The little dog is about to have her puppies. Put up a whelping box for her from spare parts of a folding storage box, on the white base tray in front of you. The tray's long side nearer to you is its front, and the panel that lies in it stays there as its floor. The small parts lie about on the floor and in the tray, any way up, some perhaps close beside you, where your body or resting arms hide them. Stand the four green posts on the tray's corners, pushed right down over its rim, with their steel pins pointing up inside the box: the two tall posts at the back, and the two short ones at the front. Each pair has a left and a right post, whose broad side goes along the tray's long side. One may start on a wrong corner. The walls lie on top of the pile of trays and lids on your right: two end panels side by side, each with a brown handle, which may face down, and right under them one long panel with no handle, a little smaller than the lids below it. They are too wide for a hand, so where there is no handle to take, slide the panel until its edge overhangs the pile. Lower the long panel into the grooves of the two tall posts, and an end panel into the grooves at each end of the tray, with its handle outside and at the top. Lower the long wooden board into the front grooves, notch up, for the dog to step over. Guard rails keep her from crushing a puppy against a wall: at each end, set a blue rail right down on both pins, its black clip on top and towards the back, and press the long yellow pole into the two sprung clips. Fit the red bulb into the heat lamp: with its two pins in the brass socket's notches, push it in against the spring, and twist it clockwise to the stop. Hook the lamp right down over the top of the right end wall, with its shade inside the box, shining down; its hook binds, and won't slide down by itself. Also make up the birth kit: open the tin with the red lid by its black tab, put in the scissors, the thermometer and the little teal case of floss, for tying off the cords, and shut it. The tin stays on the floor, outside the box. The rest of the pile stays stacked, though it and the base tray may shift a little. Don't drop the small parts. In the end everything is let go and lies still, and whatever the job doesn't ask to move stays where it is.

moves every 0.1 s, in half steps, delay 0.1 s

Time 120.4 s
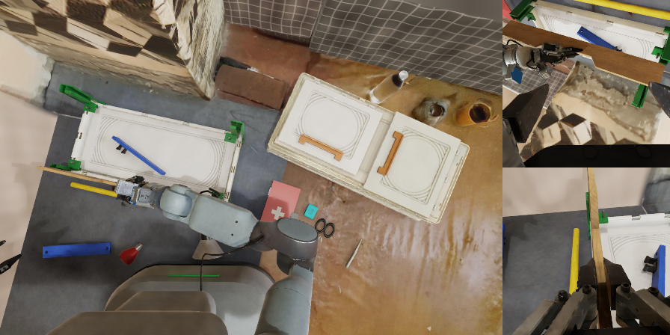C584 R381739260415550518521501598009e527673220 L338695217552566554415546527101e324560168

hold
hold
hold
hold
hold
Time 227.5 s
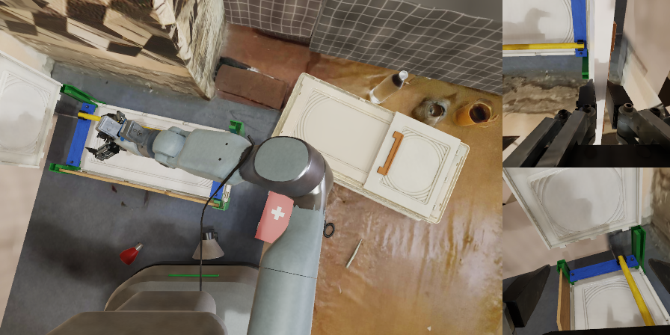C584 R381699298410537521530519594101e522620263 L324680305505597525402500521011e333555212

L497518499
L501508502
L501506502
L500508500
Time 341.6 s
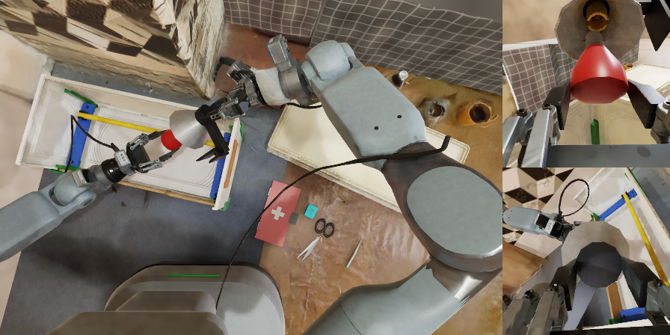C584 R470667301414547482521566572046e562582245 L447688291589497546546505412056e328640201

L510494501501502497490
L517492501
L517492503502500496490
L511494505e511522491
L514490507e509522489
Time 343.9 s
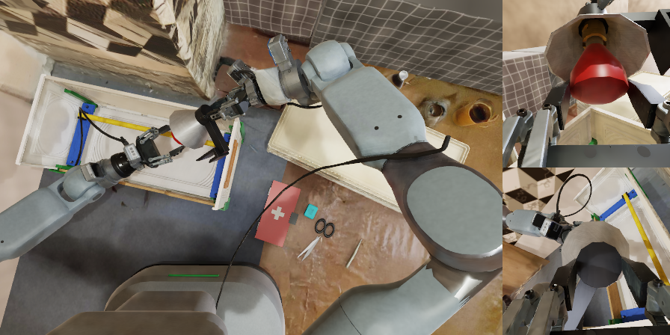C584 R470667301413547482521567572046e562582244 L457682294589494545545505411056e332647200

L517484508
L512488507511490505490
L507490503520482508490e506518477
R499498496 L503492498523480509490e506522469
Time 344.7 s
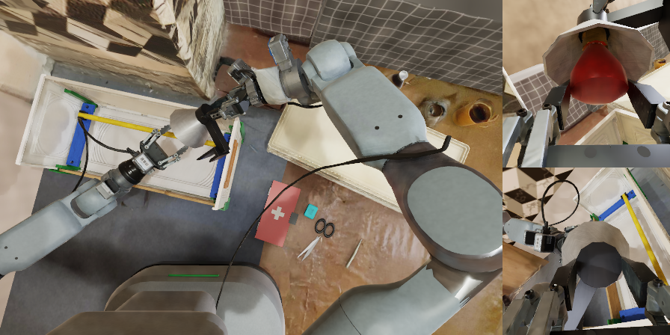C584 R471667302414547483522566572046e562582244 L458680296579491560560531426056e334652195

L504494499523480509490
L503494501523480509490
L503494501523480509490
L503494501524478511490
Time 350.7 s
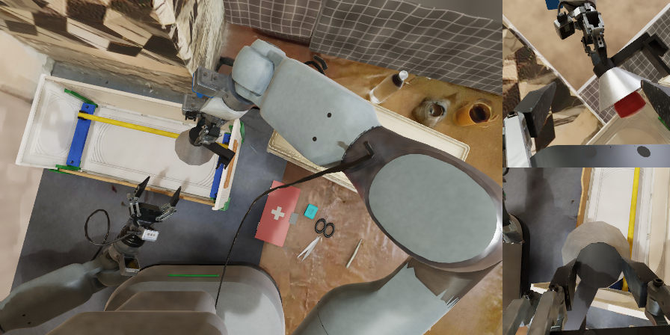C584 R462682290449583479499524597047e548567249 L445679263555473579570567474088e333653171

R483528471521476481490
R487526473518478483490
R487522477514480486490
R492520484513484487490
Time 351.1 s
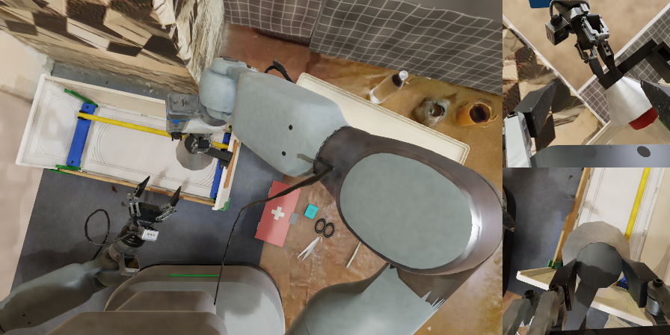C584 R459687286462591484485511598047e541562251 L445679263555473579570567475088e333653171

R495512489509492492490
R496510491508494494490
R496512493507492493490
R495514489509490492490
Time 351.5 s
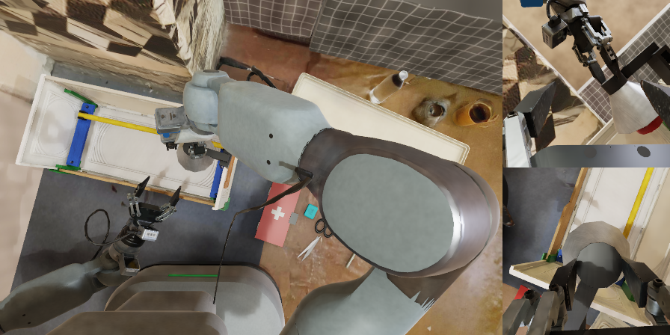C584 R458689284468594488479506598047e537559251 L445679263555473580570567475088e333653171

R494512492509488492490
R493512490509488492490
R496508493507494496490e498504504
R497504495e508508502
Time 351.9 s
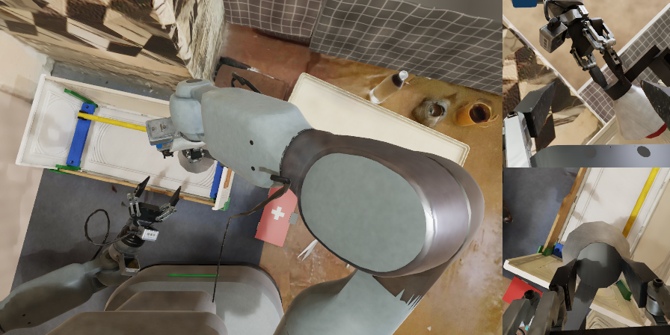C584 R457691282474596491473502596047e533558252 L445679263555473580570567475088e333653171

hold
hold
hold
hold
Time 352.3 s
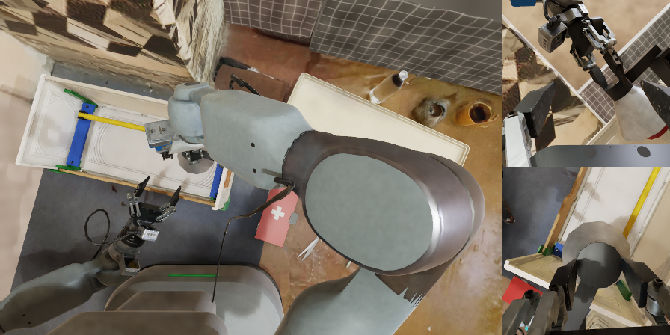C584 R457691282474596491473501596047e534559252 L445679263555473580570567475088e333653171

hold
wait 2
R494512502
R488522501502498499490
R491528501
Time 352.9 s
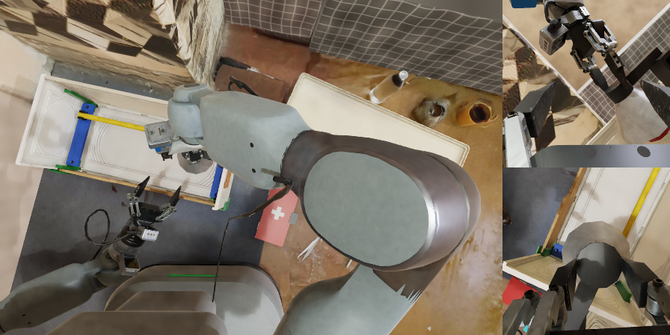C584 R456693282474596492472501596047e534560253 L445679263555473580570567475088e333653171

R495528503
R499530506
R502532503e506532513
R504522502e510526508
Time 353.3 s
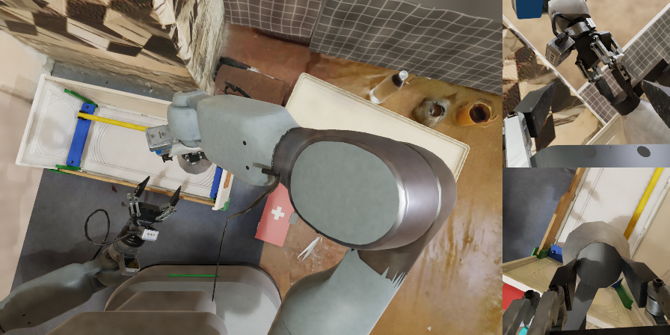C584 R455699282475596492471500596047e532564256 L445679263555473580570567475088e333653171

R501516502
R502514503
R507518503
R507512503
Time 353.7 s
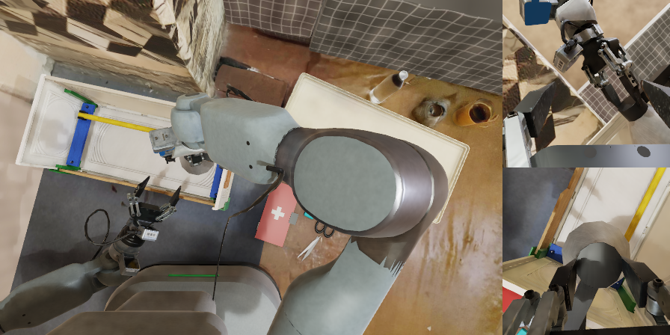C584 R455702281475596492471500596047e533567257 L445679263555473580570567475088e333653171

R505512504
R503512505
R502516503e508520504
R502516503e508520504
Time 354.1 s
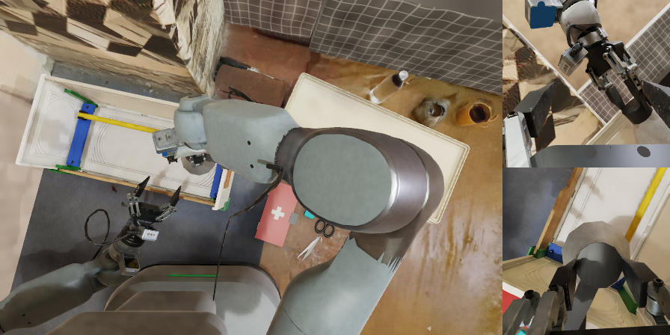C584 R456705281475596492471500596047e533569257 L445679263555473580570567475088e333653171

R501510502
R499504503
R501500504
R501500504
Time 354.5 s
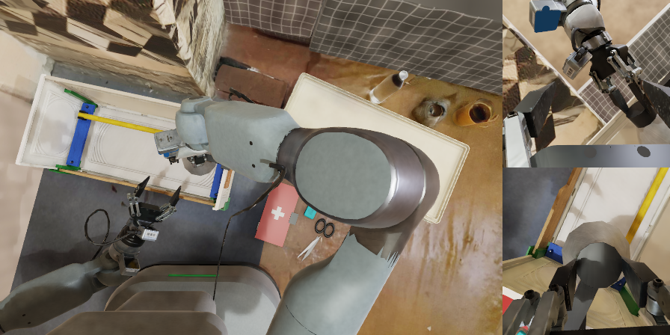C584 R456707281475596492471501596047e534571258 L445679263555473580570567475088e333653171

R501500504
R501500504
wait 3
R500508500
R500514500
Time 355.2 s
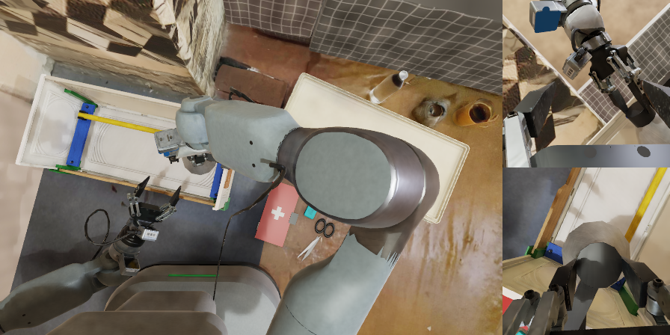C584 R456707282475596492472500596047e534572258 L445679263555473580570567475089e333653171

R502516499
R502516499
R502516499
R499516498
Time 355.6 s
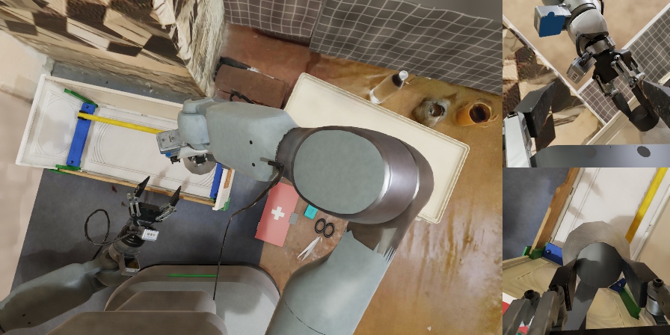C584 R456709282474596492472500596047e533574259 L445679263555473580570567475089e333653171

R502512499
R502508499e506512501
R502506499e507510500
R503504498
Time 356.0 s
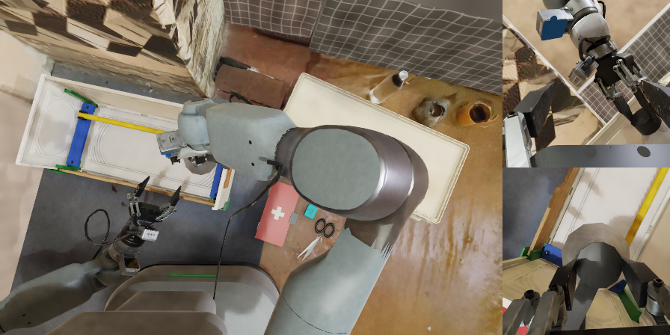C584 R455711282474596492471500596047e533575259 L445679263555473580570567475089e333653171

R505502497
R506502498
R505504497
R503502498
R503502498
R503502498
R503502498
R503502498
R503502498
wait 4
R502502499502502499524
R502502499502502499524
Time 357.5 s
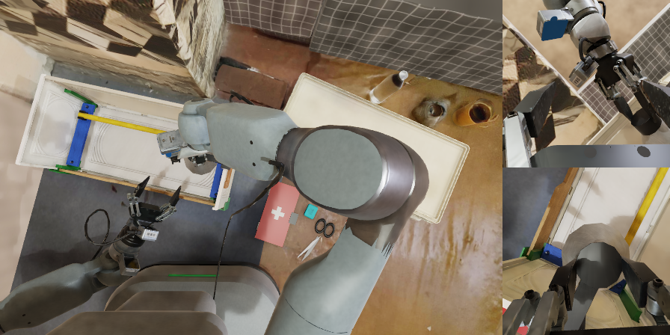C584 R456711282475596493472500596047e534576259 L445679263555473580570567475089e333653171

R499500498500500500521
R494496502501500502506
R493496504
R495496503
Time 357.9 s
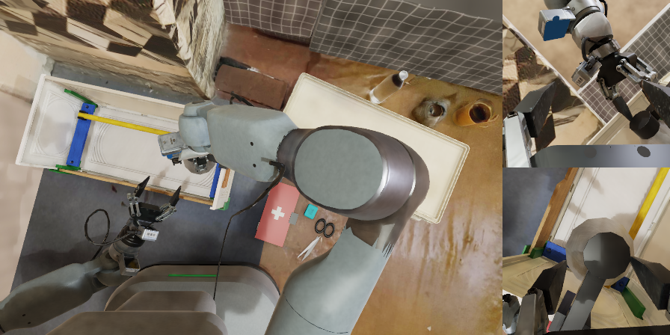C584 R456712281475597493472500596069e534576259 L445679263555473580570567475089e333653171

R497498502
R505468504
R512440504
R517426508
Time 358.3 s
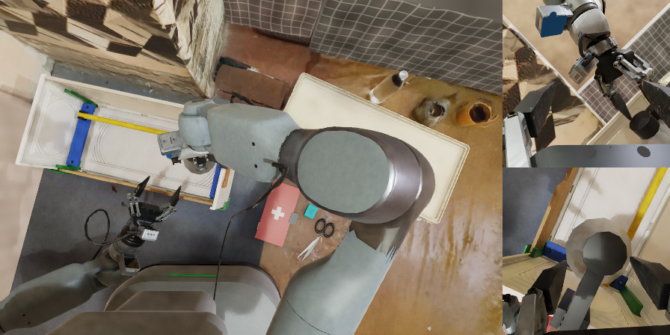C584 R457708282475597493472500596069e535573258 L445679263555473580570567475089e333653171

R518428505
R511458502
R501486502
R501502494
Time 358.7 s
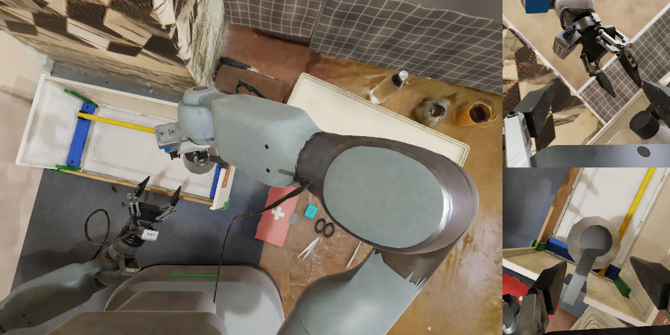C584 R460697284475597494472499596069e539566254 L445679263555473580570567475089e333653171

R501502497
R501502497
R501502497
hold
R526506485503494505460
R553510474507488510460
R572516467508488512460
